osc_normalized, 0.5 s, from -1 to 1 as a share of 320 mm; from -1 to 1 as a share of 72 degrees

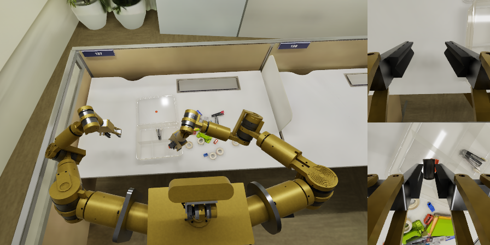R 370 90 94, 19 20 -96, 80 54 27, 18. L 432 443 152, 13 -1 -99, -1 -100 1, 50. Camera -86 43 1266, 46 -2 -89, -5 -100 -1

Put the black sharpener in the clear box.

[-0.010, -0.012, -0.079, -0.006, -0.008, 0.004, 1.00, 0.000, 0.000, 0.000, 0.000, 0.000, 0.000, -0.13]
